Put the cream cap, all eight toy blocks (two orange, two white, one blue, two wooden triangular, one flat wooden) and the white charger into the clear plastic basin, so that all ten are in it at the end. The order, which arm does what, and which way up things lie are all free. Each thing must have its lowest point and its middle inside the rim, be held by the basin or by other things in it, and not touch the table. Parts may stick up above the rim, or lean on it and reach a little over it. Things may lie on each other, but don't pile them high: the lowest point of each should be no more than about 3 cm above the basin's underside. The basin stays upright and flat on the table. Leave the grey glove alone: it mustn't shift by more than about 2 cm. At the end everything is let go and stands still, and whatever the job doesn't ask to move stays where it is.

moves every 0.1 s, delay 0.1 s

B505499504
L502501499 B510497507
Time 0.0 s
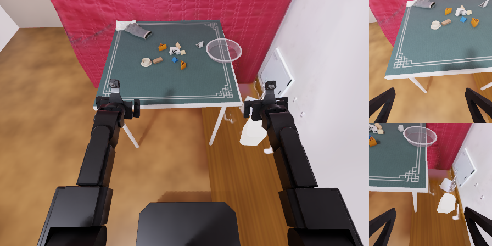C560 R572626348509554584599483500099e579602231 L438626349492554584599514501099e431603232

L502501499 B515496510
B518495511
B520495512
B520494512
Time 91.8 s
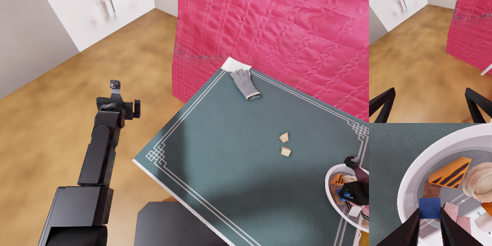C561 R642658264499600500599501516027e640554209 L441631348492554584599514501099e434607231

hold
R500506501
R500512502
R500514500
R499514496
R501509495499501501515
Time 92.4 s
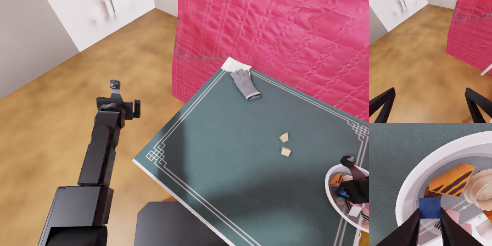C561 R642661265500600500599500517027e639557210 L441631348492554584599514501099e434607231

R501505498500501501515
R501502499500501500511
R500502499
R500502499
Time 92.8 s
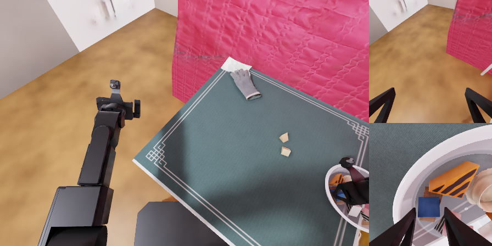C561 R642662264499600500599501517041e639557210 L441631348492554584599514501099e434607231

R499502499
R500502499
R499493499
R500483499
R490472512500504500500
R486463526500507499500
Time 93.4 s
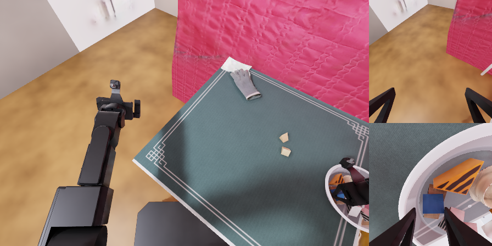C561 R641660263499600498599502513041e639557210 L441631348492554584599514501099e434607231

R468469550504511501516
R459479563504516500516
R447490571506520502509
R441499564504520503500
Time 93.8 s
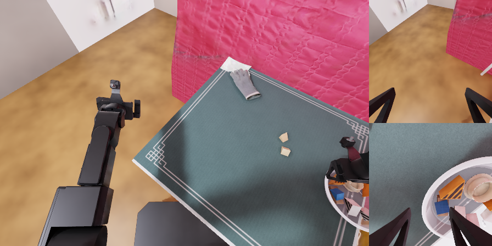C561 R632650281502600498599498488056e636563214 L441631348492554584599514501099e434607231

R447503556502518503500
R454504556502516502500
R469514541501511501500
R479524526500506501500
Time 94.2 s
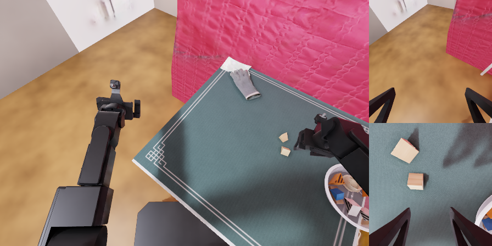C561 R612650304499600501593502463057e624580229 L441631348492554584599514501099e434607231

R494528506497504499500e490507517
R500527497497502499500e496502510
R504514497
R505505498
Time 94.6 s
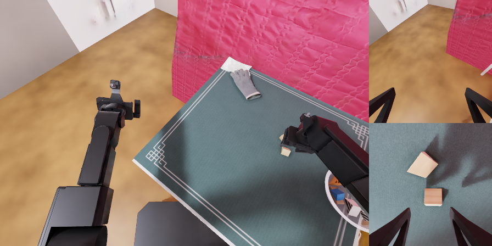C561 R608659308500600500591500459057e618584237 L441631348492554584599514501099e434607231

hold
hold
hold
hold
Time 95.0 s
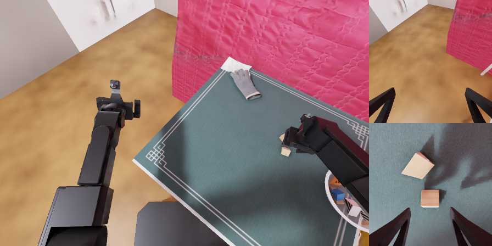C561 R608660308500600499591500459057e618584237 L441631348492554584599514501099e434607231

hold
hold
R501506500501502500500
R501511499501504500500
R498515498500503501500
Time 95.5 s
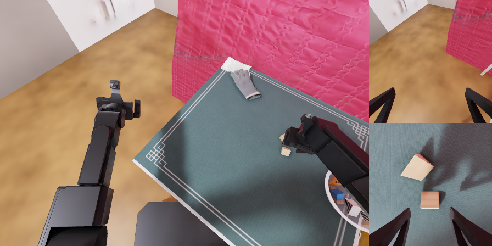C561 R609661308500600500591500458057e618585237 L441631348492554584599514501099e434607231

R497515498
R499511498
R501508499
R499504501
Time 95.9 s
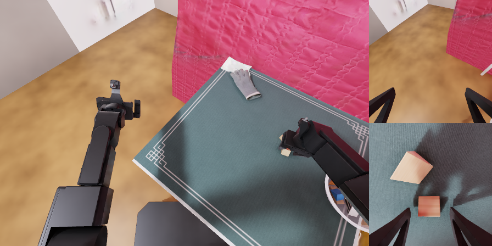C561 R609665307500600500590500457057e616586237 L441631348492554584599514501099e434607231

R498502501
R498500502
R498500501
R498501501
R498501501
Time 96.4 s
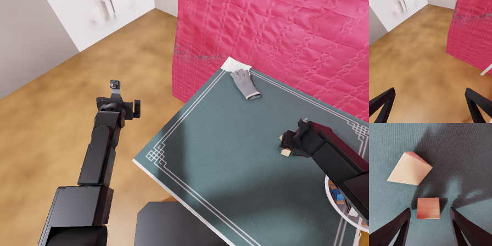C561 R609666307500600500590500457057e616586238 L441631348492554584599514501099e434607231

hold
hold
hold
hold
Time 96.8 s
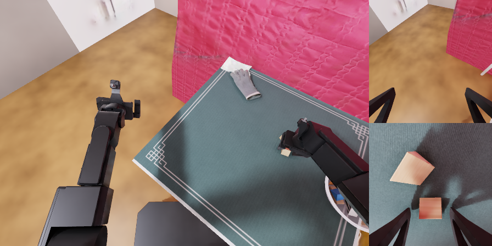C561 R608666307499600500590501456057e616587238 L441631348492554584599514501099e434607231

hold
R501501500500500500460
R501501500500500500460
R501501500499501500474
R500501500499501500489
